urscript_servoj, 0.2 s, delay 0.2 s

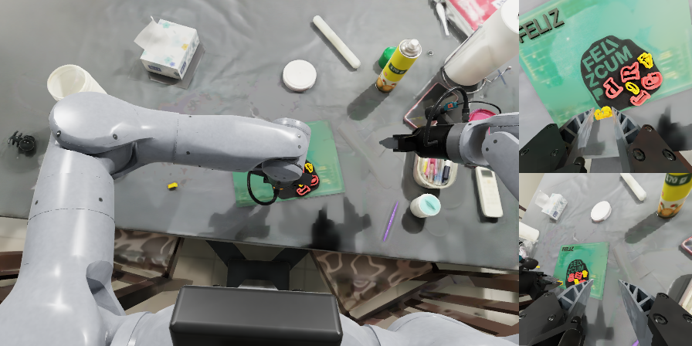R joints 4 -3 -25 -104 98 44 13, 390 -286 161, 31 49 -82, 29 -87 -41, 37. L joints 15 -75 16 -97 -159 13 72, 300 -40 50, 0 0 -100, -17 -99 0, 26. Camera 103 0 825, 28 2 -96, 5 -100 0
servoj([0.0700, -0.0537, -0.4389, -1.8067, 1.7186, 0.7691, 0.2316]) # right
rq_move(140) # right
servoj([0.2580, -1.3077, 0.2812, -1.6864, -2.7690, 0.2301, 1.2551]) # left
rq_move(174) # left

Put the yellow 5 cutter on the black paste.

rq_move(141) # right
servoj([0.2881, -1.3411, 0.2954, -1.6409, -2.7463, 0.2312, 1.2348]) # left
rq_move(196) # left
